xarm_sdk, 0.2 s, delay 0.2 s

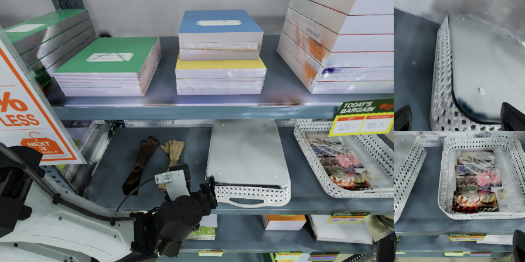R 105 -355 229, 84 3 -54, 1 -100 -4, 98. L 207 81 100, 91 -33 -26, -17 -86 48, 74. Camera -87 74 557, 74 2 -67, 1 -100 -2
right.set_servo_cartesian([104.8, -355.2, 229.1, -176.0, -57.3, -3.0])
right.set_gripper_position(850)
left.set_servo_cartesian([207.2, 81.2, 100.0, 119.0, -57.0, 45.3])
left.set_gripper_position(643)

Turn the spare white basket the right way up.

right.set_servo_cartesian([104.8, -355.3, 229.2, -176.1, -57.4, -2.9])
left.set_servo_cartesian([172.1, 58.3, 95.9, 104.6, -44.4, 60.4])
left.set_gripper_position(649)
